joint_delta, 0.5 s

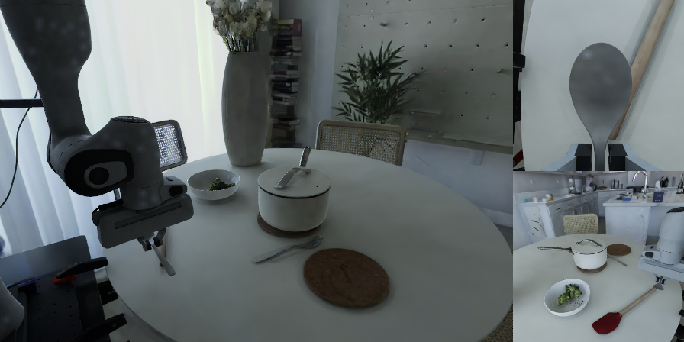R joints 1 9 1 -168 -6 178 -41, 318 19 67, 1 0 -100, 100 6 1, 12. Camera 189 -600 484, 51 77 -38, 83 -56 -1

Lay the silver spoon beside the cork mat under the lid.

R356508537584496415279488
